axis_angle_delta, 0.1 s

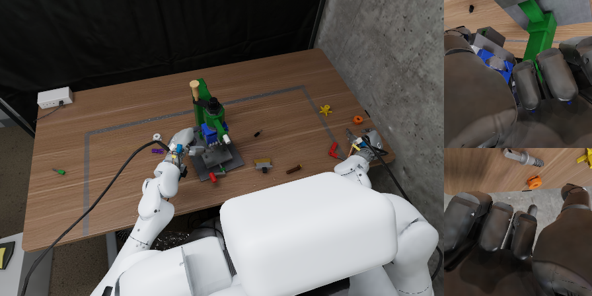R 391 -558 103, 68 -12 -72, 16 99 -1, 42, tips -66 -137 234, -62 -190 234, -30 -144 134, -9 -147 131, 10 -154 122. L 473 18 153, 10 -65 -76, 98 18 -3, 56, tips -67 136 225, -68 208 227, -30 153 127, -9 155 124, 10 161 115. Camera -82 119 993, 52 -14 -84, -27 -96 0

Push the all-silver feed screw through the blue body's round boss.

right position: -3.2 -1.5 -1.4; rotation: 0.21 0.74 -0.64 4.0; gripper: 4.0; thumb: 0.0 0.1 0.0
left position: 0.0 0.0 0.0; rotation: 0.13 0.79 0.59 0.1; gripper: 1.3; thumb: 0.0 0.0 0.0; index: 0.0 0.0 0.0; ring: 0.0 0.0 0.0
